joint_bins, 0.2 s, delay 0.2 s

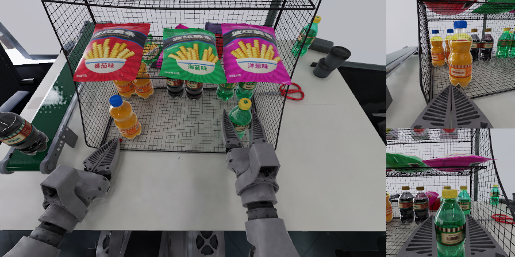R joints -101 3 8 -95 -1 9 10, 616 -256 91, 100 4 -7, 4 -100 0, 68. L joints 98 28 31 -98 -20 -5 18, 563 101 18, 95 -22 -24, -23 -97 -1, 0. Camera 316 -129 494, 53 0 -85, 1 -100 0

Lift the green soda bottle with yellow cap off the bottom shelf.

128 128 128 128 128 128 128 130 132 134 126 120 125 130 126 51
